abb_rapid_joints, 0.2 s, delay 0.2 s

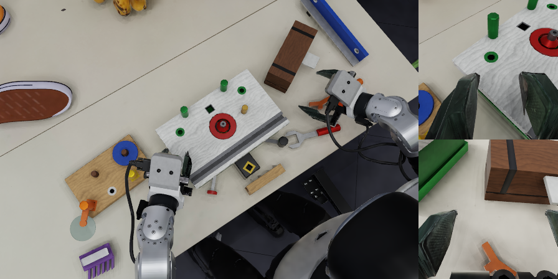R joints 11 -41 -23 -37 25 48 29, 263 -235 55, 80 26 -54, 41 -90 16, 82. L joints -27 55 -2 -32 -59 58 -12, 311 93 117, 62 -63 -47, -72 -70 -1, 35. Camera 164 128 771, 20 -15 -97, -59 -81 1
T_ROB_R: MoveAbsJ [11.0,-41.3,-22.6,-37.1,24.8,47.7,29.4], vmax, fine, tool0;
T_ROB_R: g_MoveTo 81.8;
T_ROB_L: MoveAbsJ [-26.5,55.0,-2.3,-31.9,-59.2,58.3,-11.7], vmax, fine, tool0;
T_ROB_L: g_MoveTo 35.1;

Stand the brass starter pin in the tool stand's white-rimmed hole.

T_ROB_L: MoveAbsJ [-37.4,40.3,-7.2,-36.8,-72.3,73.3,14.5], vmax, fine, tool0;
T_ROB_L: g_MoveTo 35.5;
